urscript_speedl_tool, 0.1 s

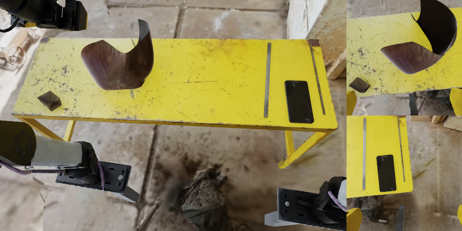R 405 391 319, 7 89 44, 99 0 -16, 94. L -293 380 437, 8 88 48, 99 0 -16, 94. Camera 704, -8 89 44, 100 9 0

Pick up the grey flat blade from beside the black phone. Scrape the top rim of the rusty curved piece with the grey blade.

speedl(in_tool([-0.007, -0.044, 0.066, -0.01, -0.14, 0.01]), a=5) # right
rq_move(109) # right
speedl(in_tool([0.004, 0.031, 0.043, -0.09, -0.09, 0.14]), a=5) # left
rq_move(108) # left
